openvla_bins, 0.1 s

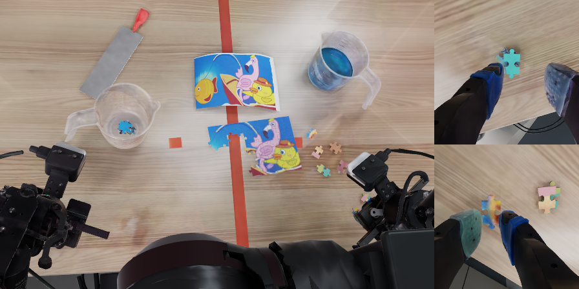R 239 115 868, -30 15 94, 73 -59 33, 12. L -232 104 779, -9 11 99, 95 32 5, 28. Camera 853, 17 -32 -93

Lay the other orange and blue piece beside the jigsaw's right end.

128 128 128 128 128 128 25 127 129 129 128 128 128 76
